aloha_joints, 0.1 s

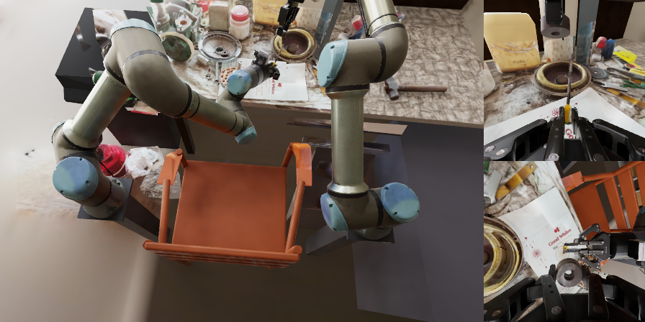R joints 101 -36 27 -58 -71 -53, 672 -127 197, -43 25 -87, -75 44 50, 42. L joints 28 -43 97 -199 -62 -197, 597 -106 82, 75 -43 -50, -50 -87 0, 12. Camera -258 -27 984, 41 2 -91, 7 -100 1
[0.480, -0.745, 1.689, -3.481, -1.082, -3.445, 0.14, 1.755, -0.621, 0.467, -1.015, -1.242, -0.917, 0.48]

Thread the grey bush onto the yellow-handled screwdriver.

[0.480, -0.747, 1.689, -3.481, -1.082, -3.445, 0.00, 1.716, -0.712, 0.677, -1.125, -1.184, -0.951, 0.03]
